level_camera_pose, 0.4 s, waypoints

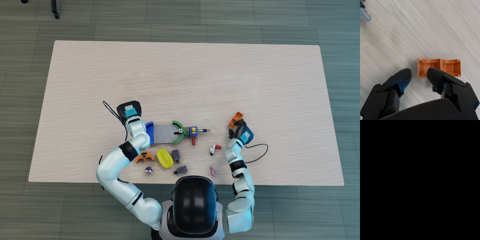R 271 1140 319, -25 82 51, 57 -30 76, 24, tips -11 66 126, -10 97 124, -47 42 56. L -165 939 300, -1 100 1, -15 -1 99, 0, tips 8 78 122, 8 84 125, 46 40 54. Camera 1200, 1 95 30, 100 -1 0
R568785330475582551557470576024t500500500i500500500m500500500 L459735325499600501485499599000t500500500i500500500m500500500

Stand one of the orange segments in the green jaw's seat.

R569790332476583550557470577030i500499500
